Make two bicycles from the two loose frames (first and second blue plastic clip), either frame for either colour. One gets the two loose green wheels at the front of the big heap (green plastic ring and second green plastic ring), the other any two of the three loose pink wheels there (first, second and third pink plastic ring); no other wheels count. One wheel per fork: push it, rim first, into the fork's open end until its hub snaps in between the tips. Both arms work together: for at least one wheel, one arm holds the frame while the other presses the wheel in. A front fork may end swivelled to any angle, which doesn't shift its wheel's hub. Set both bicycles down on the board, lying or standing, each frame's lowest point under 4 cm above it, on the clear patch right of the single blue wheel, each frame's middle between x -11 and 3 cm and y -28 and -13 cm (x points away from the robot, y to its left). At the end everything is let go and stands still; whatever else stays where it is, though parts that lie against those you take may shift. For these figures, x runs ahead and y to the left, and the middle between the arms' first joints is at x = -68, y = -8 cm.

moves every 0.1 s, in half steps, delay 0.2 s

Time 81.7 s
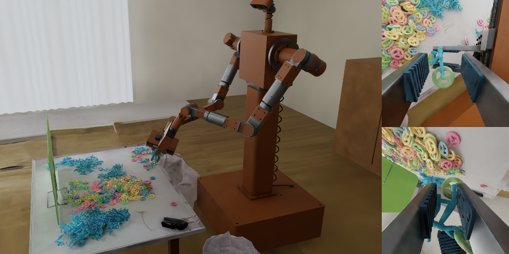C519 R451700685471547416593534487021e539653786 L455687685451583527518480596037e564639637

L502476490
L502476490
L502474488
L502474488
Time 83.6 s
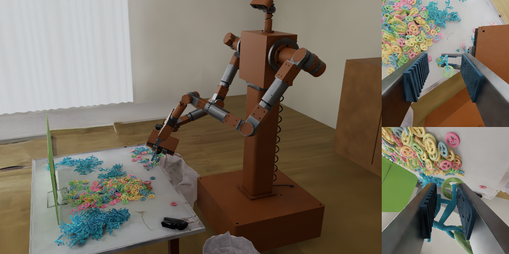C519 R453702684473550418592539493021e538653787 L457671679451583527518480596037e562636632

R526538488552444566490e470494506
R519548501562436576490e466492507
R503550514568430583490e460490509
R488548527571426586490e458488510
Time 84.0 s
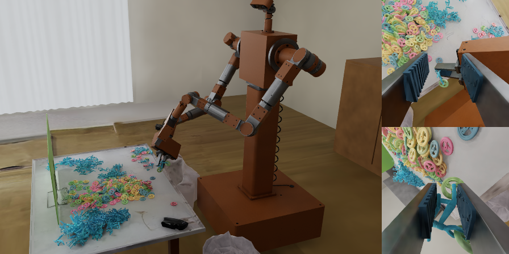C519 R458710681475567430556569547021e533652787 L457671679451583527518480596037e562636632

R471540538571426586490e457488512
R457530546570428581490e459486513
R447516546569434574490e460486511
R444504543563442566490e465486508
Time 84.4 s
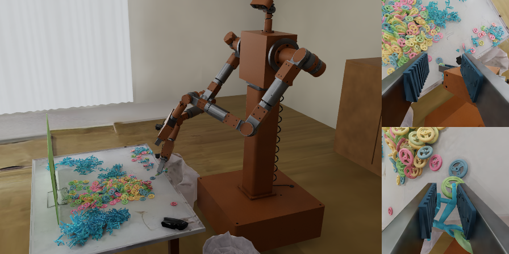C519 R453720689460579453476540588021e525649790 L457671679451583527518480596037e562636632

R449496534552452555490e471488509
R459494525539464540490e478492509
R475494514523480524490e485494505
R490496505507494509490e495498502
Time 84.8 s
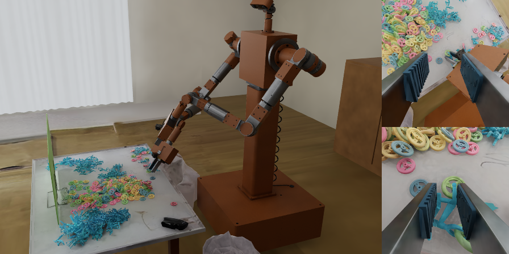C519 R443720697443575466438488578021e519647791 L457671679451583527518480596037e562636632

hold
hold
hold
hold
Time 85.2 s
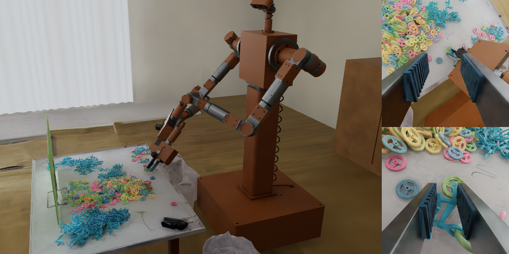C519 R441719698440573467437482575021e518646792 L457671679451583527518480596037e562636632

R500504500
R500508500
R500510500
R500510500
R500510500
R500508500
